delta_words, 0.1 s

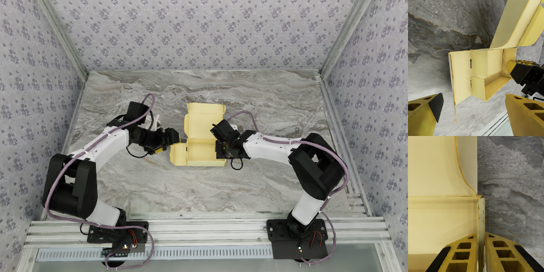R 80 908 480, -14 90 41, 99 13 5, 6. L -123 841 471, 63 75 19, 76 -65 3, 69. Camera 942, 0 86 52, 100 0 0

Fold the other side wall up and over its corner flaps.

R right 0 close 6 L right 11 down 30 near 2 tipright 1 open 8
